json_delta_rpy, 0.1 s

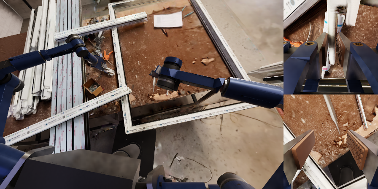R 493 -178 237, 31 15 -94, -35 -90 -26, 48. L 612 257 122, 32 8 -94, -94 15 -31, 13. Camera 142 -175 874, 34 12 -93, 14 -99 -7

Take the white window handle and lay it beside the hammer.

{"right": {"position": {"x": -0.7, "y": 8.1, "z": 5.0}, "rotation": {"roll": 3.0, "pitch": 1.3, "yaw": -8.9}, "grip": 0.65}, "left": {"position": {"x": -2.7, "y": -24.5, "z": 6.5}, "rotation": {"roll": -0.4, "pitch": -1.1, "yaw": -1.2}, "grip": 0.00}}
